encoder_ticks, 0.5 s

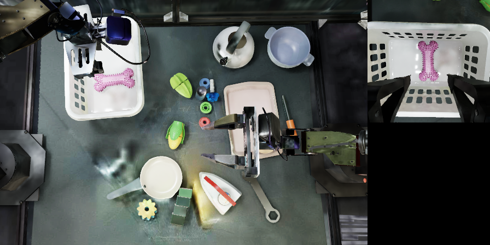R joints -8 -13 60 -9 -43 16, 39 -63 216, 4 100 -9, -98 6 19, 53. L joints 44 1 9 -6 73 40, 245 182 184, 1 -16 -99, -100 -8 1, 51. Camera -22 -2 858, 16 -2 -99, -2 -100 2
1954,1894,2735,1942,1560,2236,53,2550,2054,2149,1978,2878,2500,51

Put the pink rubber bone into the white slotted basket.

1954,1894,2735,1942,1560,2236,55,2555,2043,2149,1976,2879,2495,52
